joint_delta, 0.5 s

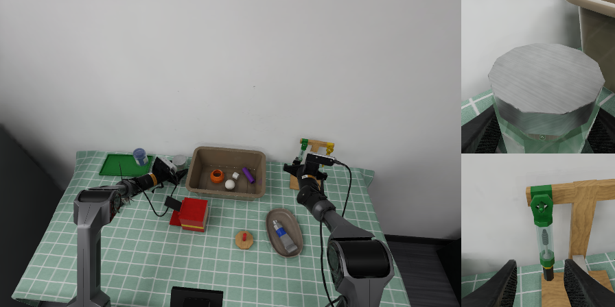R joints 7 105 -60 33 -21 -22, 519 -281 173, 92 -9 -39, -14 -99 -9, 39. L joints 5 141 -82 63 -51 -36, 570 202 24, 73 -60 -33, -63 -78 1, 63. Camera -58 -51 872, 65 4 -76, 7 -100 1

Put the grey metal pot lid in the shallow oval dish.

R518359543427813866529 L512384483555458378459
